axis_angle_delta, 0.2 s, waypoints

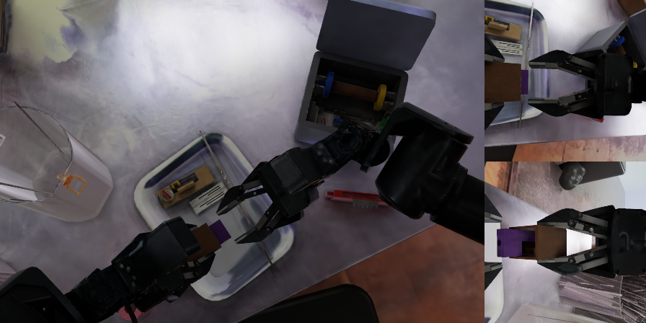R 286 13 148, -28 86 -43, 95 30 0, 41. L 265 78 175, 20 -61 -77, -95 -32 0, 37. Camera 206 25 1006, 19 -5 -98, -26 -97 0

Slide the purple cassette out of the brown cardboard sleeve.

right position: -0.1 0.7 0.0; rotation: -0.47 -0.59 0.66 0.9; gripper: 4.2
left position: 0.0 0.0 0.0; rotation: 0.31 -0.10 0.94 0.1; gripper: 0.0
